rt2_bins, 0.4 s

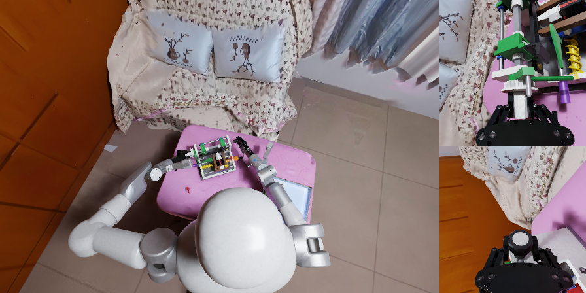R 525 -92 141, 86 42 -28, -28 -6 -96, 32. L 468 191 137, 54 -62 -57, -79 -16 -59, 19. Camera 46 33 1262, 37 -1 -93, -7 -100 -2

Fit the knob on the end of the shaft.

0 128 128 128 139 74 128 255 128 128 128 128 128 128 255
